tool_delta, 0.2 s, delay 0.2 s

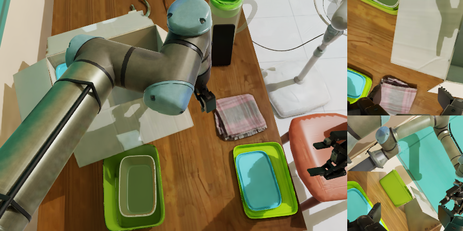R 372 755 214, -98 0 -17, -10 -83 55, 88. L 60 676 368, 10 99 6, -50 0 86, 88. Camera 901, 0 91 42, 100 0 0

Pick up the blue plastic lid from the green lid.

R500500500 L414363603502511534500
